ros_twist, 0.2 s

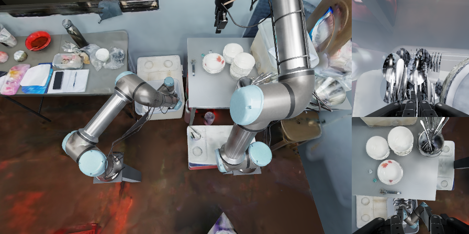R 550 -222 467, -1 0 -100, -100 -1 1, 40. L 615 23 -357, 1 0 -100, -12 99 0, 5. Camera -142 7 1076, 38 -1 -92, -6 -100 -1

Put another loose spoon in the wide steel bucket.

right_twist: {linear: {x: 0.000, y: 0.000, z: 0.000}, angular: {x: 0.00, y: 0.00, z: 0.00}}
right_gripper: {position: 0.040}
left_twist: {linear: {x: -0.002, y: -0.002, z: 0.075}, angular: {x: 0.00, y: 0.00, z: 0.00}}
left_gripper: {position: 0.000}
